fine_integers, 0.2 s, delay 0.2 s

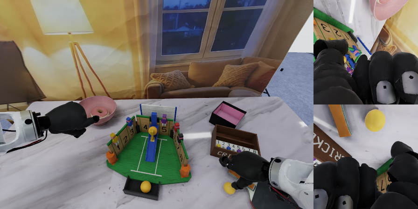R 352 -266 98, -15 14 -98, -99 -5 14, 55, tips -69 -98 192, -58 -168 207, -50 -116 104, -25 -109 113, -14 -106 107. L 474 238 227, 30 -18 -94, 72 -60 35, 30, tips -22 119 209, -9 146 209, -23 116 122, -2 109 119, 11 106 111. Camera 164 -9 619, 72 1 -69, 0 -100 -2
35176,-26585,9813,22494,-21658,-3206,5481,-6886,-9847,19232,-5824,-16776,20709,-4989,-11604,10376,-2548,-10876,11286,-1408,-10647,10743,47437,23781,22679,25549,12112,2789,2991,-2247,11860,20856,-922,14589,20870,-2332,11640,12182,-242,10949,11932,1125,10614,11137

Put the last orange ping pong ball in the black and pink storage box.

34038,-27880,7436,22097,-21964,-3644,5796,-6867,-9860,19232,-5806,-16751,20705,-4989,-11604,10376,-2549,-10877,11284,-1409,-10648,10741,47436,23776,22681,25551,12103,2794,3158,-2167,11900,20826,-917,14576,20862,-2332,11640,12182,-246,10952,11928,1124,10614,11136
